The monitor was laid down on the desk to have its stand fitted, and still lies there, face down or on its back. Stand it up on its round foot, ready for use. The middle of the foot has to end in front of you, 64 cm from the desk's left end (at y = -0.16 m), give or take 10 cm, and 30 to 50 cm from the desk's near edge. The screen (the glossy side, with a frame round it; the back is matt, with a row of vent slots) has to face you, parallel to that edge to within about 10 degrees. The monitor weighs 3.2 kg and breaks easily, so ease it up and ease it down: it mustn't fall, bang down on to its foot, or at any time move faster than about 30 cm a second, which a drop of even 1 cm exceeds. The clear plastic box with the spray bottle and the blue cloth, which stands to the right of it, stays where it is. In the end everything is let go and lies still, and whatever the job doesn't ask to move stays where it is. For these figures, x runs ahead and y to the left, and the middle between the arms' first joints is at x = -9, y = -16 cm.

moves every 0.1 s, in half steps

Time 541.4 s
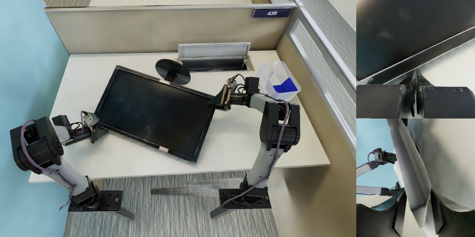C559 R544691389411533533539591515039 L420715366572538559564497423000

R510496529513506495462 L488456569539510514500
R510496529513506495490 L488456569539510514500
R509496527513506495490 L488456569539510514500
R506496526513504495490 L488456569539510514500
R506496526513504495490 L488456569539510514500
R506496524513504495490 L488456569539510514500
R506496524513504495490 L488456569539510514500
R506496524513504495490 L488456569539510514500
R506496524513504495490 L488456569539510514500
R506496524513504495490 L488456569539510514500
R504498512513504495490 L489448557544514511500
R502500499513504495490 L490440546547516510500
R490490480510498502490 L490444547545516509500
R479482463504492507490 L489448548540514504500
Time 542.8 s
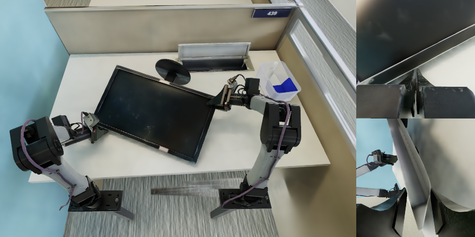C559 R544691389413533536540590517039 L420715366572537558563501422000

R472476440496484511490 L489450557535512502500
R463468418490478516490 L484452566531510500500
R457464398487476518490 L482454579530510498500
R452462383485474519490 L482456588529512496500
R450464375484474517490 L484456596529512496500
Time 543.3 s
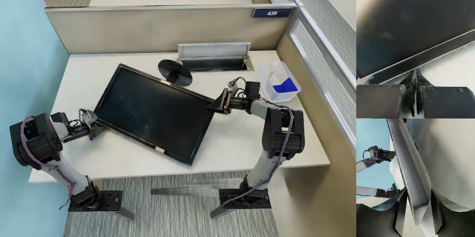C559 R543690384414535538543589517038 L418714370573535558562501422000

R449464373481474516490 L490456599527514495500
R446464372483474515490 L500456601525516496500
R447464374483476515490 L507456602525518496500
R445464375485476514490 L517458599524520494500
R443464379484476513490 L524458596521522494500
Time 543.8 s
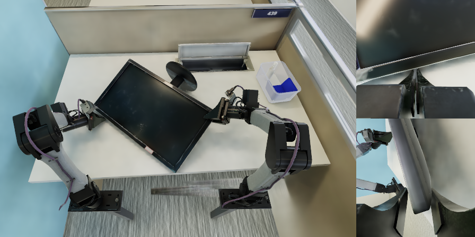C559 R539691370416541535548587512036 L413714383574534557561501421000

R441464384487474514490 L534458593520522490500
R439464390490474512490 L539458590518522491500
R439464394492476511490 L549460587517522489500
R438462397495476512490 L555460586516524487500
R437462402496476511490 L562460583515524486500
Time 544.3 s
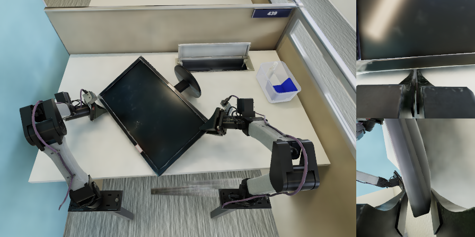C559 R532691353417548530551586501034 L413714397577534555558501418000

R436460409503476510490 L568462580512524485500
R448462432507476510490 L566462559513522486500
R449460440510476511490 L570462554513524486500
R451458448513476512490 L573464550513524486500
R449458448515476512490 L575464554512524485500
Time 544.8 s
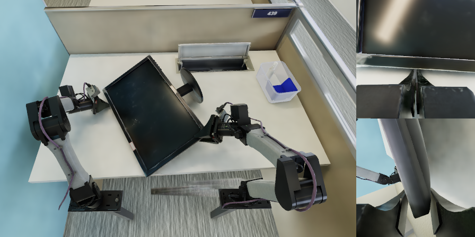C559 R527691344419553526553585494033 L415714405578534553556500417000

R456458457518476513490 L574464543513524486500
R459456463520476512490 L573464537513524486500
R459456467522476513490 L574464534513524486500
R459456467522474513490 L574464534513524486500
R459454467522474513490 L576464535513524486500
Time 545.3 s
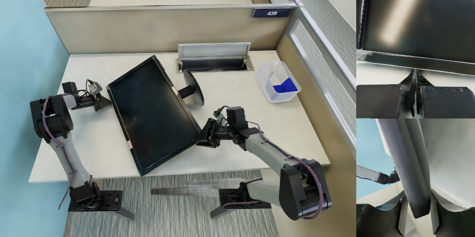C559 R524691340420555526554584491033 L417714409579534551555500416000

R458454470523474515490 L577464533513524486500
R457454468525474514490 L578466534513524486500
R460454471525474514490 L578466530512524485500
R464454478526472516490 L575466525512522485500
R469454482528472515490 L573466519513522486500
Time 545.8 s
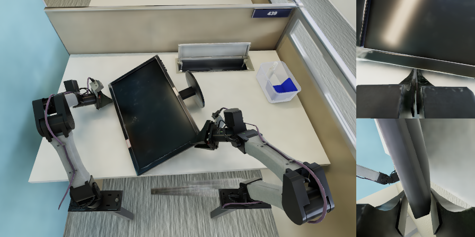C559 R522691337421556525555583489033 L418714412579534551554498416000

R469454484528472515490 L571468520513522486500
R469454484528472515490 L571466520516524487500
R469454484528472515490 L571466520516524487500
R469454484528472515490 L571466520516524487500
R469454484528472515490 L571468520516524487500
R469454484528472515490 L571466520516524487500
R461450477532476515490 L570482514510520488500
R453446470538482512490 L568496510504518491500
R441444467538484512490 L577496524504520489500
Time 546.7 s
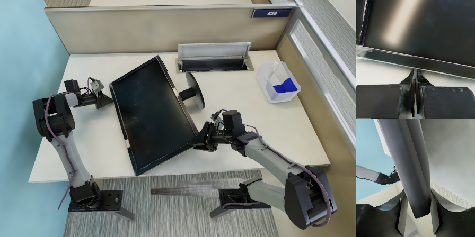C559 R520691335422557527556582489034 L419714412579534551554498416000

R434442471534484514490 L583496536504522489500
R420436480531488518490 L591492555504522487500
R410432483532490519490 L600488564504524487500
R401426485531492520490 L611488565503524487500
R398422489530494523490 L620490560502526486500
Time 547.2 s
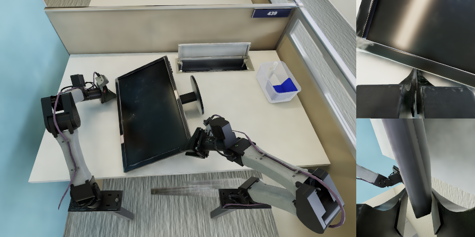C559 R511691328425560529559580487035 L423715422580534549553498415000

R394418495527498527490 L629492551499524485500
R391414502525498528490 L634494546497524486500
R385412507523500528490 L643494542496524484500
R381408509522500529490 L652496539496524484500
R379406510520500530490 L660498533495526482500
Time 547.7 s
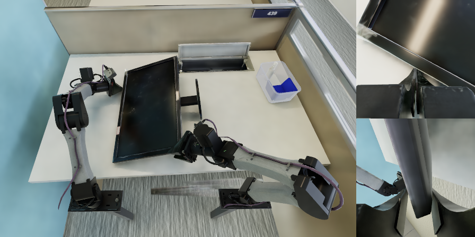C559 R500691326428561534558579481036 L429715433579535550554499416000

R401408512523496531490 L648496512495526482500
R398404511521496532490 L657498508494528480500
R416406511523492531490 L643498495493530481500
R401404512521494532490 L659500500493532481500
R412404511523490531490 L652500490494532483500
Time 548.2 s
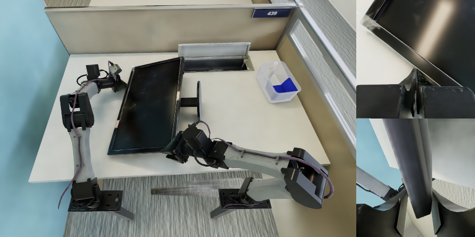C559 R491691326431562538556579474036 L435715441578534552556498417000

R422406510524488530490 L643500481494532483500
R411404510524490530490 L656502481493534481500
R415404510524488530490 L653502478493534481500
R420404510525488532490 L649502476493534481500
R433404509527486531490 L640502467493534481500
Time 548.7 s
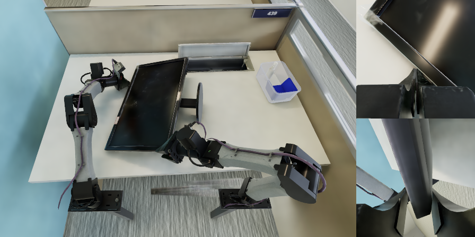C559 R487691327432562539555578471036 L438715444578535553557498418000

R416404511525488532490 L660502475493536481500
R416404511525488532490 L660502475493536481500
R419404512525488532490 L656502472494536483500
R430404509525486532490 L646502461491536482500
R434404507527484531490 L643502459491538482500
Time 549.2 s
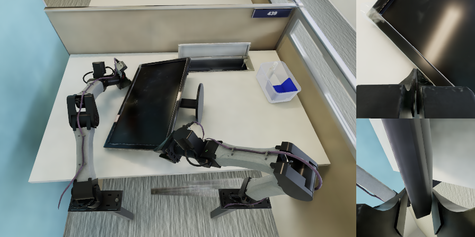C559 R485691327433562540554578469036 L441715446577535553557499418000

R434404507526484529490 L643502459493538481500
R434404507526484529490 L642502457493538481500
R434404507526484529490 L642504457493538481500
R435404509526484529490 L642502457493538481500
R435404509526484529490 L642502457493538481500
R435404509526484529490 L640502458493538481500
R434404507526484529490 L642502457493538481500
R434404507526484529490 L642502457493538481500
R435404509526484529490 L642502457493538481500
R500500500500500500490 L500500500500500500500
hold
L510500497
R496498497 L513500498
R496500497501498502514 L505494493
R496502497501498502510 L499484489
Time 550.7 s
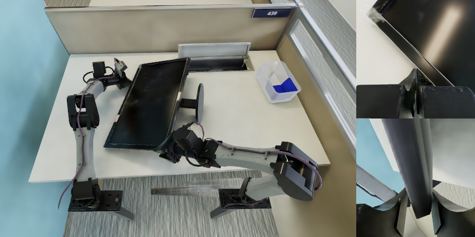C559 R485691327433562540554578469041 L441715446577535553557498418000

R496502497501498502524 L487470471493498495500
R496502497501498502514 L479458455487492493500
R507498496501498502511 L479448437483486488500
R515494495 L479438432482480487500
R517492494 L484436456492480488500
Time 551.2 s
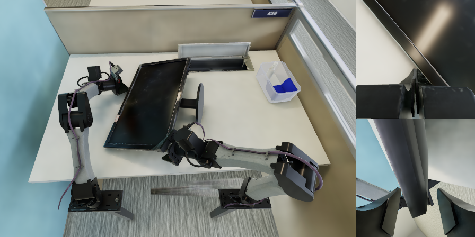C559 R486692327433562540554578469061 L437714432576539551562481424000

R537478493 L488430463495478489500
R560476490 L490432463494474488500
R562482489 L493440465495478489500
R572490495498496496500 L494438467494478488500
R576500499497492495500 L498440465492478488500
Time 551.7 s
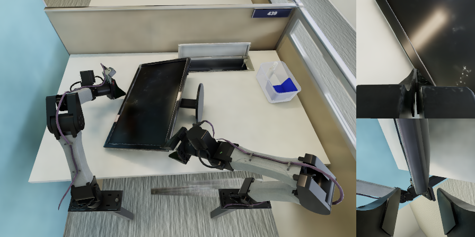C559 R495685327431558543550582470061 L435708419572541556569466436000

R584508502496492493500 L496448462490476489500
R581508510497490495485 L491446464491474491500
R575512516496486497485 L485448467494472492500
R573518524497484499491 L480450465491470491500
R568520524498480501486 L476454465491468491500
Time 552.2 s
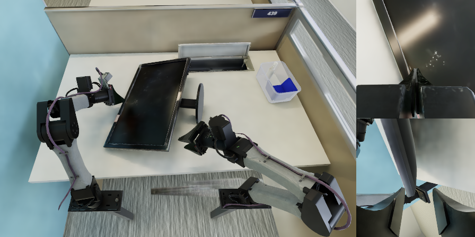C559 R511685336433558546549582469046 L437704406570543557571451449000

R563514522499478503486 L474456466490468494500
R559510524501476506491 L476458463490470494500
R535512507497476504500 L480464483496476497500
R534510510498476505486 L481472476494476496500
R538504517501476506486 L484480463488474495500
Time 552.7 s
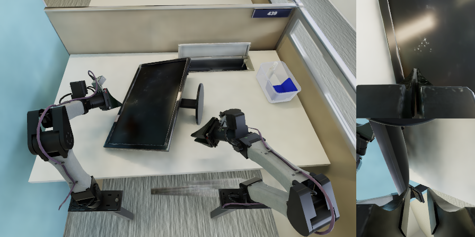C559 R524688344430557543548582470024 L435699394565546561573441466000

R552498536503480510491 L484482446485472492500
R534490527505482509500 L483478466491476496500
R528482528507478510489 L484480463491476496500
R533482535508478512489 L484488452487474496500
R548486550506482512494 L487494430480472492500
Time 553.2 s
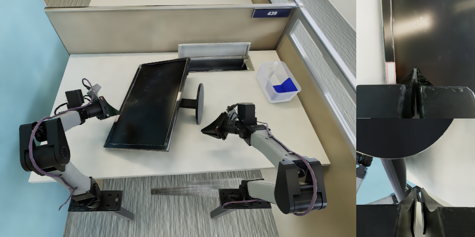C559 R535690354427554542547584473007 L435698381561549562572433482000

R547490557505482513500 L486490429480470492500
R535490556505480515500 L486490429480470492500
R528490560506478517500 L488494428478470491500
R522492565507480519494 L489498425478470491500
R517492570508480521494 L488500423475472490500
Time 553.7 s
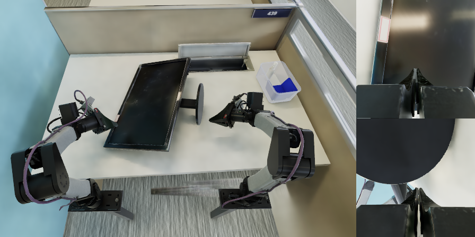C559 R544691369423549540544587477000 L435697363556553564568427502000

R512492572508480521500 L489502420475472490500
R507488548506484517500 L490502449481478494500
R508490550506486517500 L492506445479478495500
R508492555506486520500 L492506439477478494500
R511496575505486522500 L490508422473474491500
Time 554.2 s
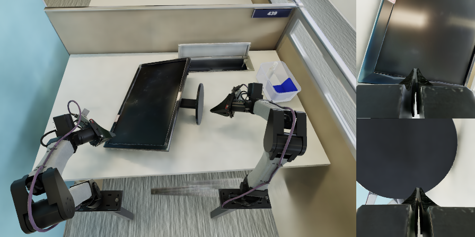C559 R546692383418542538539591484000 L434696349552558563561424520000

R508498552501488520500 L492506444479480495500
R510496551503488519500 L493520447481482494500
R511492557504486521500 L495532446481484494500
R515496578504486521500 L493538438478482493500
R512500550498488519500 L496524457487488496500
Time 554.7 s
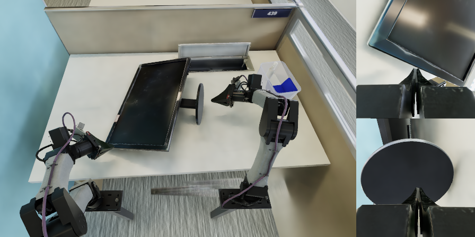C559 R549692397414536536535593491000 L434700338548562562554423534000

R511504544497488520500 L496530471490494498500
R508502547496486522500 L496540475496498500500
R513504570500486522500 L494550476496498502500
R500508570497486521500 L495544485
R488510560495488521500 L492532497505502504500
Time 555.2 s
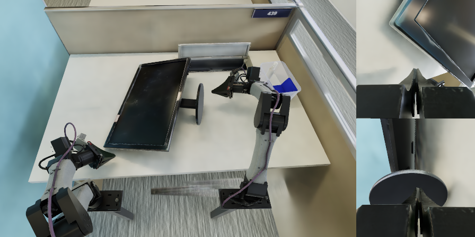C559 R551694414410528534529596497000 L434709330548566559549425544000

R480508548492488520500 L489522510510502506500
R471506535489490519500 L488512515511502508500
R460504523490490516500 L488504515511502508500
R455504514491490513500 L488498515511502508500
R463502515495490512500 L489498514510502506500
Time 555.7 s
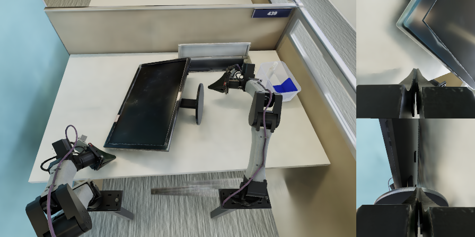C559 R546695421408525532525597496000 L434711330548565559550425543000

R473502514496492511500 L489498514510502506500
R481506512496494511500 L489498514508502507500
R483508506496494509500 L490498512507502505500
R479508508497494508500 L495500507505502504500
R477508507496494506500 L496500505
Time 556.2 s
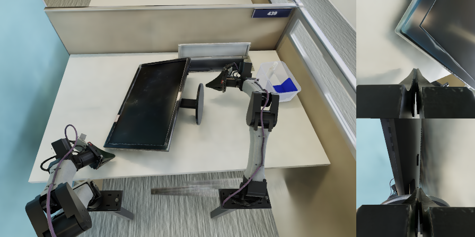C559 R543694424408523531523597495000 L433711332547564561552425540000

R476510506496494506500 L497498504
R482510505498494505500
R488512504498496505500
R493514504498496505500
R495514503497496504500
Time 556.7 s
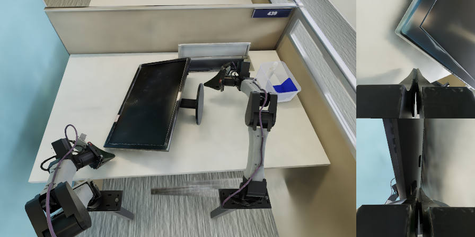C559 R541693424408522531522597496000 L433711332547564561552425540000

R496516500496496505500
R496516500496496505500
R495516498496496505500
R495506498497496504500
R496494497
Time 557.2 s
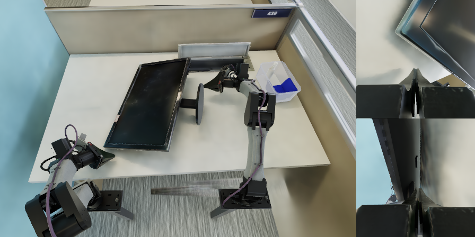C559 R541697425407522530521597494000 L433711332547564561552425540000

R497488499
R499492498
R501496497
hold
hold
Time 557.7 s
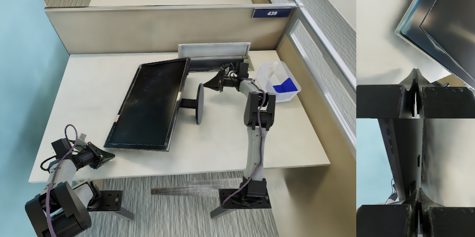C559 R540695425407521529520598495000 L433711332547564561552425540000

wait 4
R485502497498498501500 L500504504
R469502496498496501500 L499506512
R450502494500494500500 L499508521
R436502494500492500500 L497510529
R441502490500492500500 L492506538506496504500
R452504486498494501500 L489502544507494505500
